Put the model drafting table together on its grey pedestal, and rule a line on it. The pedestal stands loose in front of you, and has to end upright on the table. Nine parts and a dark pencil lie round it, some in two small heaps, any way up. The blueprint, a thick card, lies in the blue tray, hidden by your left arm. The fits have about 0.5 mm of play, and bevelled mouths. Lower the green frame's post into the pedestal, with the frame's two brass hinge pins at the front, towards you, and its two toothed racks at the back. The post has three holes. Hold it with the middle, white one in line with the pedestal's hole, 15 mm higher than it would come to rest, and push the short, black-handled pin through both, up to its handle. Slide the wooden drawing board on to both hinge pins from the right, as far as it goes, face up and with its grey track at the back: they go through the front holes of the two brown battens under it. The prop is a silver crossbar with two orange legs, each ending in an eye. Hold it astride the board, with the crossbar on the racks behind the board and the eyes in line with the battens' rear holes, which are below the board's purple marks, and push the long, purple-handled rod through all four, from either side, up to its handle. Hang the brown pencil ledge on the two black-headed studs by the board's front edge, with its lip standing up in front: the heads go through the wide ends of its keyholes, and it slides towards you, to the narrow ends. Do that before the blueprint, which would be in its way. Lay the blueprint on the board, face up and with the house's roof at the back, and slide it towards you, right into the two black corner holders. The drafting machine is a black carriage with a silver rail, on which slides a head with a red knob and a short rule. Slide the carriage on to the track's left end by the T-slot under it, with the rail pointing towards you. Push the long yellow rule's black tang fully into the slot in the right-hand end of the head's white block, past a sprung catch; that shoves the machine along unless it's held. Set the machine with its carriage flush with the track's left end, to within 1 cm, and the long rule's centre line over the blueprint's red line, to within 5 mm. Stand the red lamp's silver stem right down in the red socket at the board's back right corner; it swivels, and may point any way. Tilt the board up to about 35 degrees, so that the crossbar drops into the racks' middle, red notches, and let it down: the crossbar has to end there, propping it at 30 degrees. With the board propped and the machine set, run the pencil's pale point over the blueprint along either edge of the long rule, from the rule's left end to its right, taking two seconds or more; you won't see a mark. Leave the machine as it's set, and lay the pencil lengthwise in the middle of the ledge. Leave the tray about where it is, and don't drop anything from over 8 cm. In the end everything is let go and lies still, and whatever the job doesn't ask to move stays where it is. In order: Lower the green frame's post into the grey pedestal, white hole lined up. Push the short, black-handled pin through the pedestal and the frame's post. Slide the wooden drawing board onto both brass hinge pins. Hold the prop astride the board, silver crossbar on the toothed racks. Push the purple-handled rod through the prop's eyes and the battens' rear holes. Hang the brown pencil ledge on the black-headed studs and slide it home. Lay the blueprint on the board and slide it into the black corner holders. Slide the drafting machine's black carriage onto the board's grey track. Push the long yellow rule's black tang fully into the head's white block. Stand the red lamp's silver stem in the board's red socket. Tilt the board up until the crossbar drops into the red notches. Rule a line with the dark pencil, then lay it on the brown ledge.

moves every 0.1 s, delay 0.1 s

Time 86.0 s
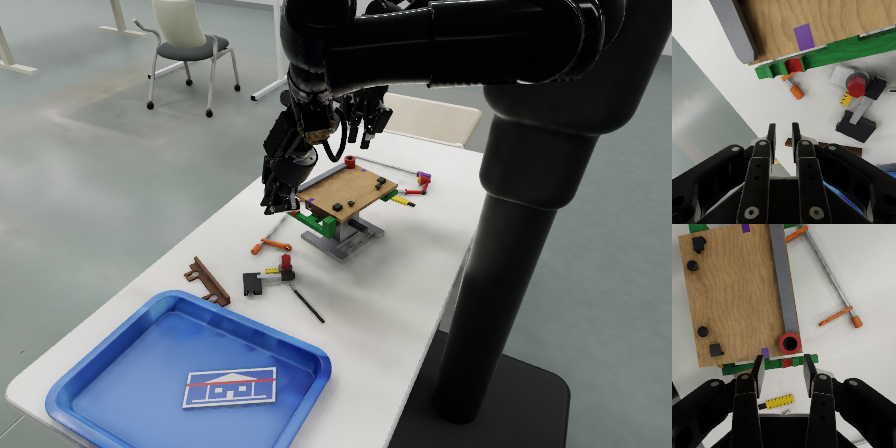C537 R515624486481595476557491418041e573531524 L465639443458588522457459581021e494542381

R542512542496524494500e537498531 L495522501507477492500
R544514543496525493500e537498528 L495523501507476491500
R539514539497523494500 L495521500506478492500
R542517541497524493495 L495522500506477491506
R543520542498526492495 L495523500507475491506
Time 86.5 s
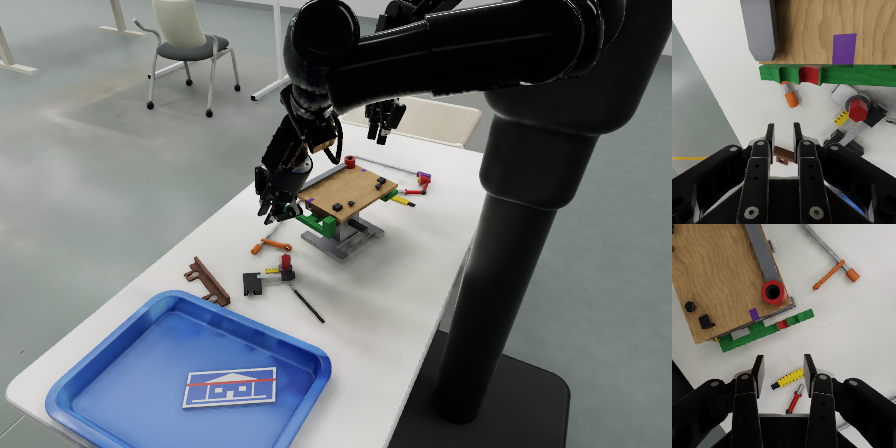C537 R525626495481595475537483409040e583531533 L463645443461590519438459567024e495549383

R538518537498523493500 L496520501506479492500
R540521539499525492500 L495523501506477491500e506518511
R542523540499526491500 L494525501507476491500e507519513
R537521535500523492500 L495522501506479492500
R539524537500525491495 L492528503505483494500
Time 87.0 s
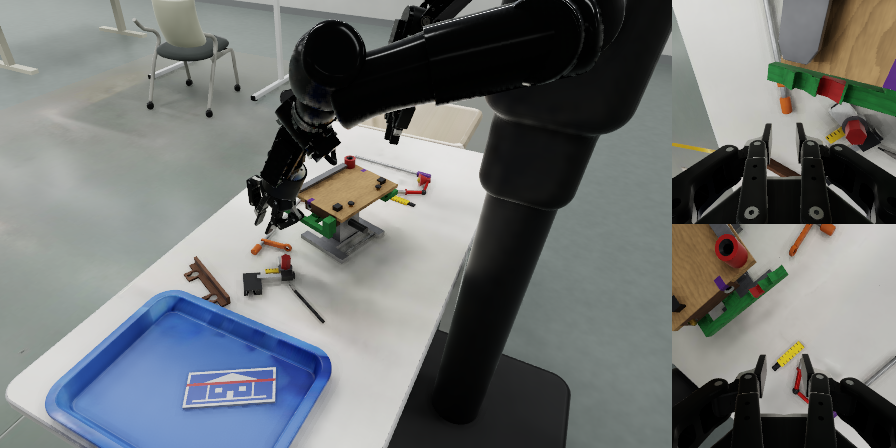C537 R536632505482595476512478403036e592532537 L462652443465592516420462547027e497555386

R542526538501526491495 L490533504504487495500
R537523534501523492500 L491529504503491497500
R539526536502524491500 L493522503502494498500
R541528537502526490500 L496515502501496498500
R536525533502522491500 L498509501
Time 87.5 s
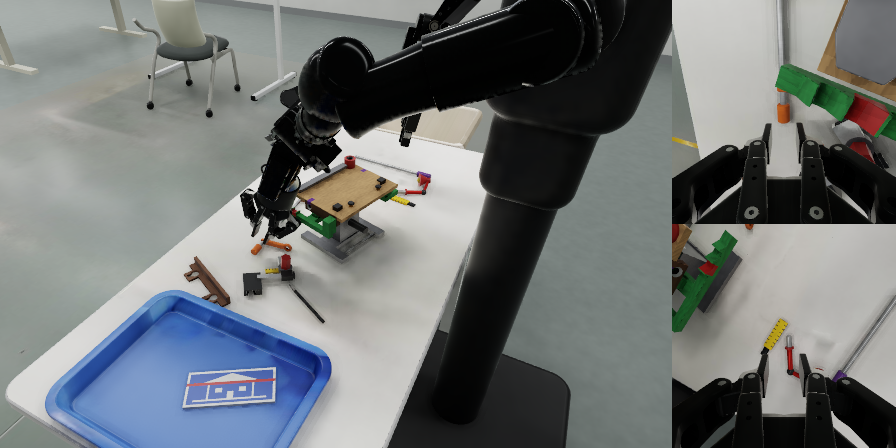C537 R545637512483596479490477403032e598534540 L459658445466593515416463539027e499560389

R538527535502524490500 L499506500
R540530537503525489500 L500504500
R535526532503522490500 L500503500
R535528532503522490500 L500502500e499496505
R533528530503520490500 Le499495504
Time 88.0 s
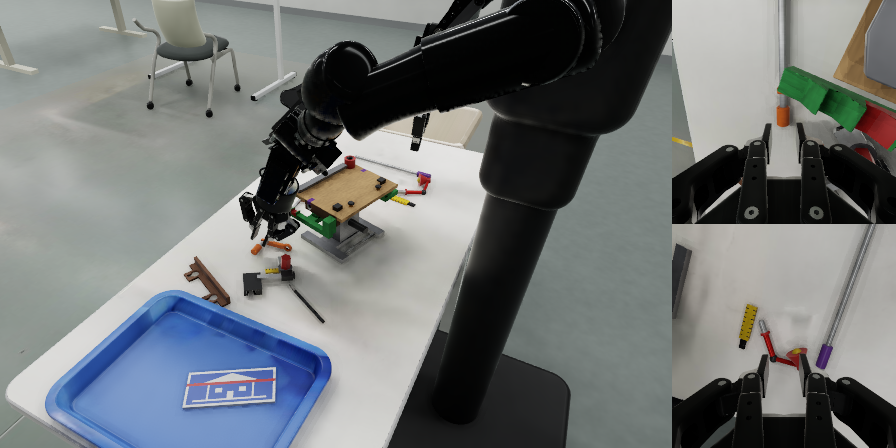C537 R553644519487598482467479408032e602537540 L459660445467593515415464538027e500561391

R532528528503519490500
R528525525503516491500 L498497501
R523524519503512493500 L498497501
R518523514502509494500 L499498501
R514521511502506496500
